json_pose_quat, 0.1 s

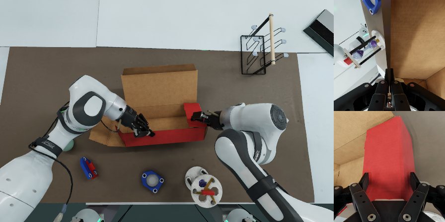R 523 -150 139, 5 43 -90, -30 -86 -42, 74. L 466 58 157, -48 -69 -54, 71 5 -70, 4. Camera 458 11 882, 15 -2 -99, 1 -100 2
{"right": {"position": [0.523, -0.150, 0.139], "rotation": [0.220, -0.964, 0.153, 0.008], "gripper": 0.074}, "left": {"position": [0.466, 0.058, 0.157], "rotation": [0.006, -0.493, -0.725, 0.480], "gripper": 0.004}}

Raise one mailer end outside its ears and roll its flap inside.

{"right": {"position": [0.537, -0.150, 0.121], "rotation": [0.272, -0.957, 0.098, 0.008]}, "left": {"position": [0.465, 0.058, 0.133], "rotation": [-0.076, -0.540, -0.732, 0.409], "gripper": 0.000}}
